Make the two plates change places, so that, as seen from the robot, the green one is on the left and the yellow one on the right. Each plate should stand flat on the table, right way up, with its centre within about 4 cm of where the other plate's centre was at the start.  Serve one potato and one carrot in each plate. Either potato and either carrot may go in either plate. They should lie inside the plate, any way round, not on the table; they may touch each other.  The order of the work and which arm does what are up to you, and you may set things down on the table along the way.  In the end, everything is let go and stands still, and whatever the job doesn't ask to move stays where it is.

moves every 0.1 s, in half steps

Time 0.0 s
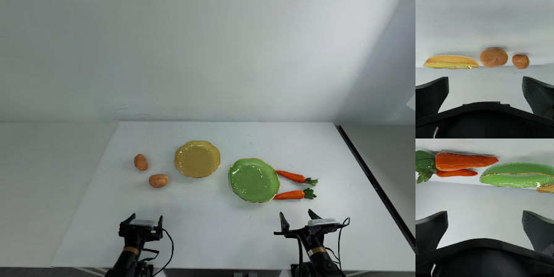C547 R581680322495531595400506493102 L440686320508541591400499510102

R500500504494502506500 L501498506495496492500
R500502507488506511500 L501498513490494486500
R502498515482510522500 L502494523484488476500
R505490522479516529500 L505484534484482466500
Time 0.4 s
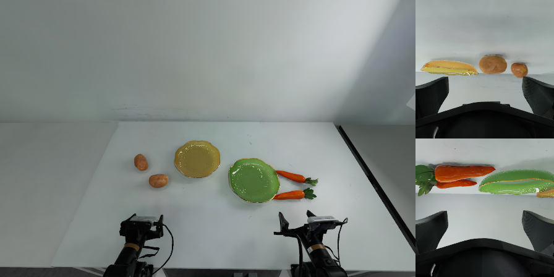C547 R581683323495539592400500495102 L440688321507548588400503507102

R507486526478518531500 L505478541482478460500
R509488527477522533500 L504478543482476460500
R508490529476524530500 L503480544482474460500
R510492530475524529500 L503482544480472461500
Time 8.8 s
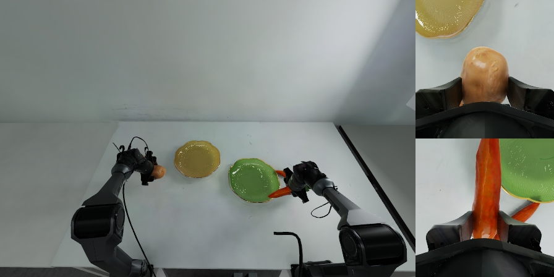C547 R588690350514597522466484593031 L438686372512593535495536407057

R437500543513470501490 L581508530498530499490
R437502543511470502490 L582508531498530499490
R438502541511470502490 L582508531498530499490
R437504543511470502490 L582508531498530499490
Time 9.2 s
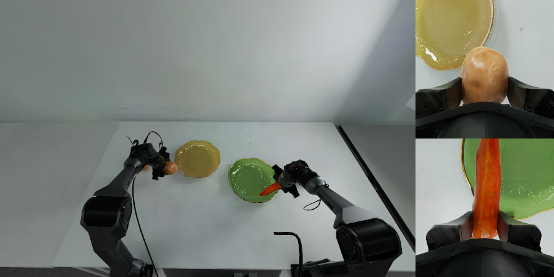C547 R579689356509595529453479585031 L449686377517593534481537409057

R437506543512470500490 L581508530497530498490
R439510544512470500490 L581510530496530500490
R439512544512470500490 L581512530497530501490
R442520546513470501490 L582520528497528501490
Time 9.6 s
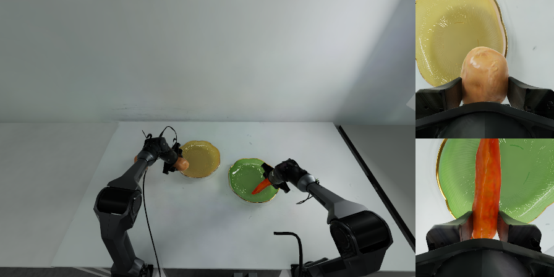C547 R567691363503593536437473573031 L464686384522593530464536414057

R443526545513470501490 L579524529498528499490
R452538543512470503490 L573538527498530499490
R461548539511470502490 L568548527498530499490
R475552529509478501490 L553562522497526501490
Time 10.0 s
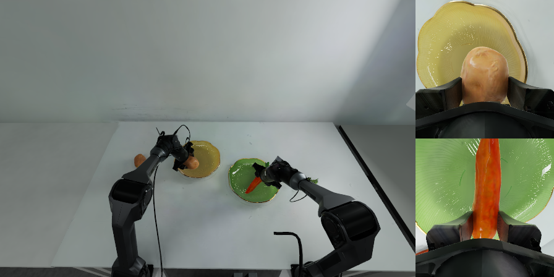C547 R560696369495591542427468560031 L476691389526593526451536421057

R487558520504486500490 L538572515497522501490
R495550511502494501490 L523562512498514499490
R499540509 L514550511501506498490
R501528506500498500522 L508532510502502497523
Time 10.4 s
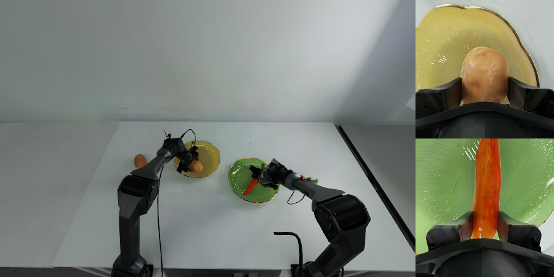C547 R558702371492590543424467556031 L479700390528593522445534424057

R505520503501500498522 L506522506501502498523
R506516502501500498518 L503518499498502499517
R507514500 L502518497
R506494490 L495498492
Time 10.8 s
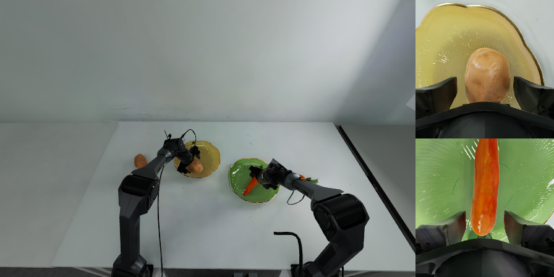C547 R558703371492590544424466556052 L480700391528593523445536424078

R508476479 L489478488
R519452462494494506484 L475452479501508498460
R529440450490486512484 L463430476507514497460
R546454446488480519492 L442444482509524496472
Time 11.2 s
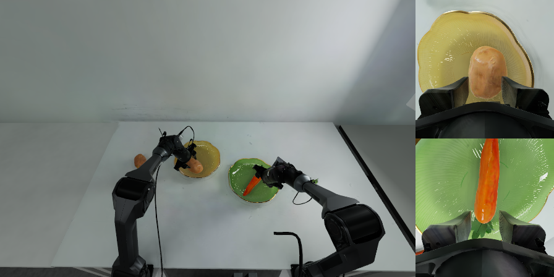C547 R560695368489590542423465553037 L478693389530592524442537427044

R558472449486478522500 L429470486510530495491
R567492455486478522500 L421498490510536495500
R566500459486478522500 L423510491510538495500
R544504471490484515500 L448510493508526495500
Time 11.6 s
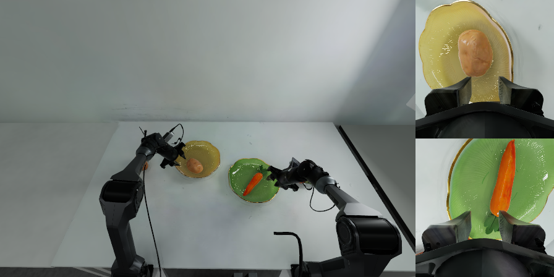C547 R570691361472590534422458547037 L466688388537590525432544442036

R539506475493486515500 L457512494508524495500
R540510478493488515500 L461512494508522495500
R542512479493488512500 L461512494508524495500
R531512484494490510500 L465514495505516496500
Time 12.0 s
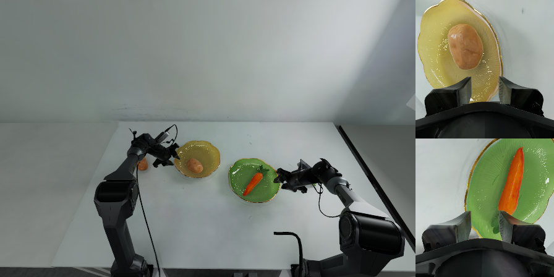C547 R577691357463588529422453542037 L459688388541588525426548454036

R526510488494492510500 L473516495500514496500
R524508492495494508500 L478520493500510496500
R523508493495494508500 L481520493498510496500
R520508494496496507500 L483518494499508497500
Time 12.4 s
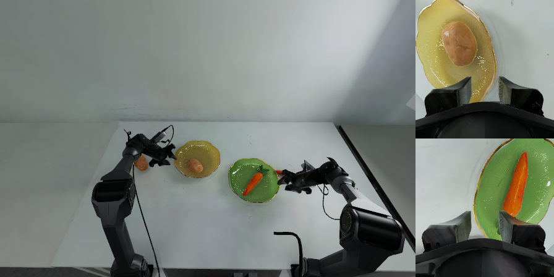C547 R580691356458587526422451539037 L455688389543586526423550460036

R520508494496496507500 L483518494498508496500
R520506494496496507500 L483516497499508494500
R518506495496498507500 L483516497499508494500
R512506496497500505500 L489514498500504496500
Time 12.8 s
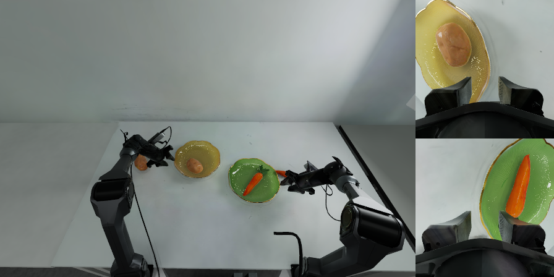C547 R583691355455586523423449538037 L452690388545586524422551464036

R507506500 L496510500
R504506500 L497508501
R504506500 L498510499
R504506500 L498510496
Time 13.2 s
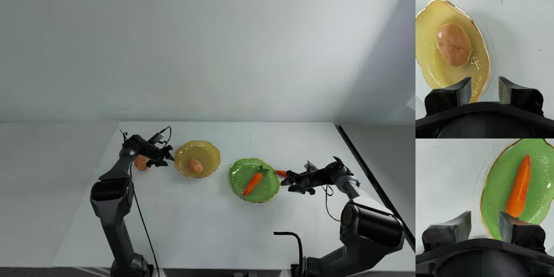C547 R584692355454586523423449538037 L452690388546586524422552465036

R504506500 L498510496
R503504499 L498510496
L499510497
L499508497
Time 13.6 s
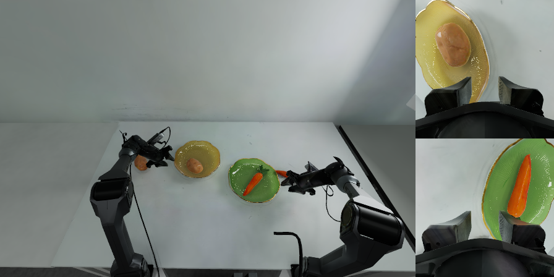C547 R584692354454586523424448539037 L452690388547585524422552465036

L499504497
hold
hold
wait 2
R495512504 L505512503
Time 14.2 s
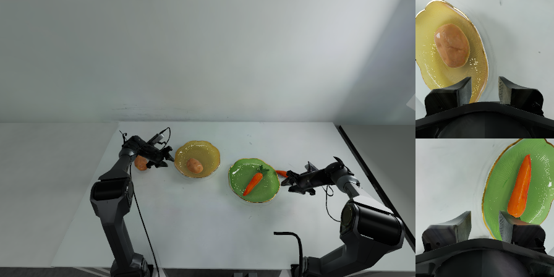C547 R584692354453586522424448539037 L452691388547585523422552465036

R489526507 L510526504
R481544512 L520544510497502501500
R474556514 L525554516
R471558512 L531552518
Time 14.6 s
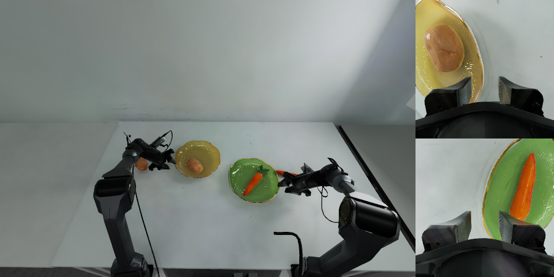C547 R581698356453585522424448539037 L453698388547586521423552463036

R471552512 L531544518
R479540508 L526532514
R484530506 L520524510
R490520501500498500481 L515516507503500499481
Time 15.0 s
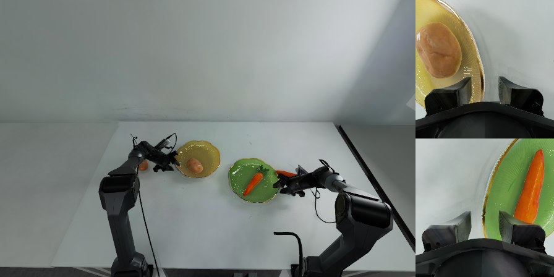C547 R579704358453585523424448539037 L456703390547586521422552464036

R491516499498498499481 L511510505503500499481
R492512497498498499473 L511506505502500501473
R492510497499500497481 L510504504502500501481
R495508497499500497494 L510504504502500501495
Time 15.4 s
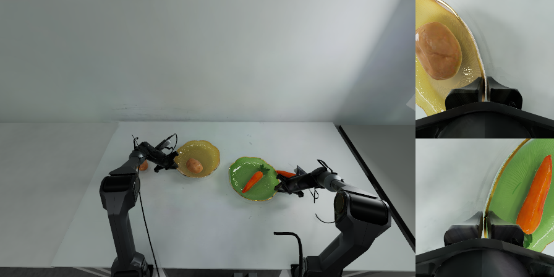C547 R578706359453586522424448539006 L457704390548585522423552464005

R495504497501500498495 L507504504502500501495
R495488497500500500495 L507494504502500501495
R495474497 L508486503
R499446494500508500495 L519474500502504501495
